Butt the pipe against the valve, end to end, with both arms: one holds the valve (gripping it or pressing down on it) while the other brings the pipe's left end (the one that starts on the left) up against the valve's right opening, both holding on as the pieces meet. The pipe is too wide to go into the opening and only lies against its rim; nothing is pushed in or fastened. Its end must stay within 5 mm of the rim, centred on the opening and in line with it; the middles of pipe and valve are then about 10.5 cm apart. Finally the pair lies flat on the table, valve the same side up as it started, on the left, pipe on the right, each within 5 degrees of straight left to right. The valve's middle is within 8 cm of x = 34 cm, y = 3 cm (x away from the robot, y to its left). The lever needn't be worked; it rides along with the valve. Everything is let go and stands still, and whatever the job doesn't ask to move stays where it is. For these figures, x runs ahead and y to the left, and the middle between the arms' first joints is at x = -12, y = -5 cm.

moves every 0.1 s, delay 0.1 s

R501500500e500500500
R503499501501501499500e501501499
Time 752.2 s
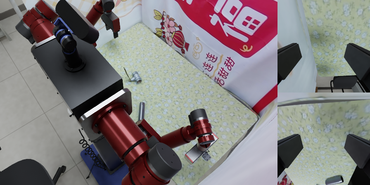C560 R571756320515598511425518437078e516735322 L457749506502600501560499420078e419728480

R506497503501502498500e501501497
R508496505501503497500e502502496
R511496507502504496500e502502495
R512495508503504495500e502503494
R513493509504505494500e503503493
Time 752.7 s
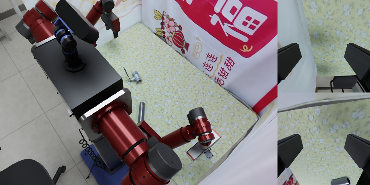C560 R576754323522597514423526442078e517736320 L457749506502600501560499420078e419728480

R514492511505505494500e504503492
R515491514505505495500e506504491
R514490517506506495500e506504490
R513490519507506494500e504504489
R511490521508505495500e504504488
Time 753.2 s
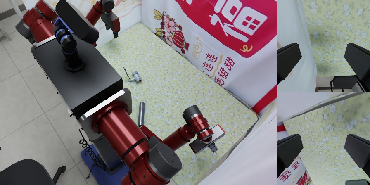C560 R584748333535591522420541455078e520738315 L457749506502600501560499420078e419728480

R508490523509504497500e506504488
R505491525509504497500e505504487
R501492528510504498500e504504486
R496493529510504500500e505504486
R492495530510503502500e506504486
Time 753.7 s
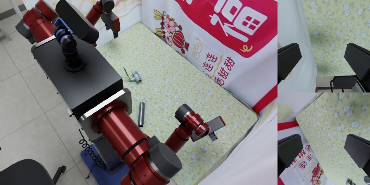C560 R585744346540585535419551470078e522740309 L457749506502600501560499420078e419728480

R488497531510502504500e506503485
R483500530510502506500e505503485
R478503529509502507500e504503484
R473506527508502509500e504503484
R469508526508501511500e504502484
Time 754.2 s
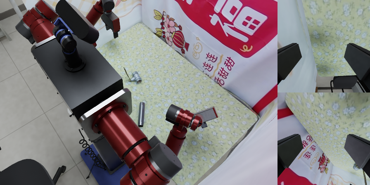C560 R574743366531580551411544485078e525741301 L457749506502600501560499420078e419728480

R466511523506501512500e504502485
R463513519505501514500e504502485
R460515516504501515500e503501485
R458517513502502515500e503501486
R457518509500502516500e503500487
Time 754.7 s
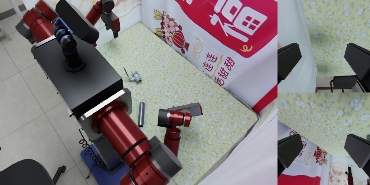C560 R552750377510580559402519491078e527742293 L457749506502600501560499420078e419728480

R457518505499502517500e503500488
R457517502498502516500e503500488
R458518499497502516500e502500488
R460517496496503515500e502500489
R463516494495503514500e502500490
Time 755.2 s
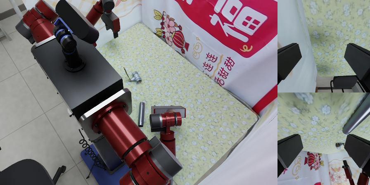C560 R530758378489582556401489495078e528743287 L457749506502600501560499420078e419728480

R466514493495502513500e502500492
R469512492495502512500e501500492
R473510492495502510500e501500493
R478509493495502508500e501500495
R483507494496502507500e501500495
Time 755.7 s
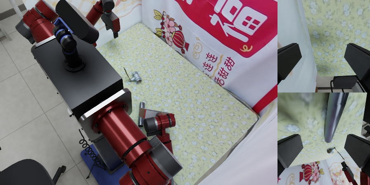C560 R512765374471582549406465503078e529742282 L457749506502600501560499420078e419728480

R488505495498501505500e500500496
R494503497499501502500e500500497
R498501499e500500500
hold
hold
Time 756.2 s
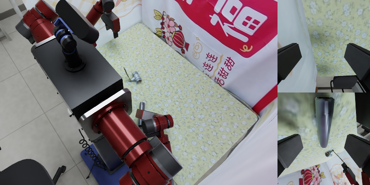C560 R509767373468582548408461505078e529742281 L457749506502600501560499420078e419728480

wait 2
L501500499e500500500
L503500498500499500500e501500499
L505501495499497500500e503500498
L509502492499495500500e505500497
L512502490499494500500e506499496
L513502487498493500500e507499496
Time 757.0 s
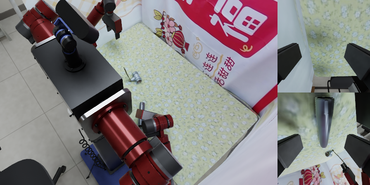C560 R509767373468582548408461505078e529742281 L461750503502600499566498425078e421728478

L515502484498492501500e508498495
L517501482499492501500e510498494
L519501480499491500500e510498493
L520502478498489501500e511498493
L520501476498489501500e512497492
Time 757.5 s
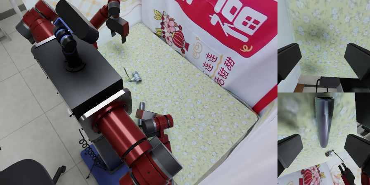C560 R509767373468582548408461505078e529742281 L470751493501600496579497439078e426727475

L520500475499489501500e512497491
L521501473499488501500e513496491
L521500471499487501500e513496491
L520499470499486502500e513495490
L519498469499486502500e514495489
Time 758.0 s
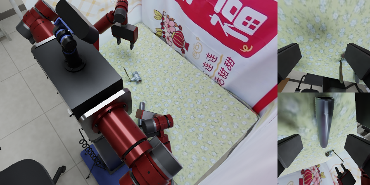C560 R509767373468582548408461505078e529742281 L481751478500600495592498462078e433725470

L518498469500487501500e513495489
L518498469500487501500e512495489
L517497468500486501500e513494489
L515496468501486501500e512494488
L514496469501486501500e512493488
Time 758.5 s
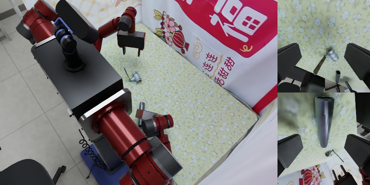C560 R509767373468582548408461505078e529742281 L491750461499600495599501490078e440721465

L513496470501487501500e511493489
L511496471501487501500e511493489
L510496472501487500500e510494489
L509496474502488500500e509494490
L508496476502489500500e509493490
